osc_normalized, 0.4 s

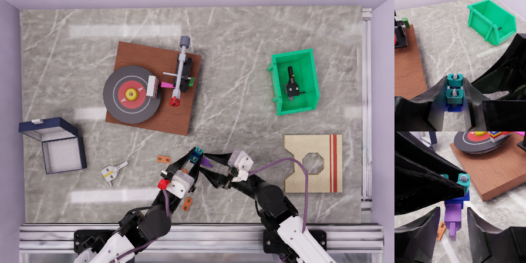R 273 -14 136, 49 87 -11, 81 -50 -30, 38. L 296 8 165, 84 -52 -12, -51 -85 13, 21. Camera 359 1 856, 0 1 -100, 0 -100 -1

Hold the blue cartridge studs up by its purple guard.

[0.001, 0.002, 0.005, 0.002, -0.006, -0.002, 1.00, 0.000, 0.000, 0.000, 0.000, 0.000, 0.000, 1.00]
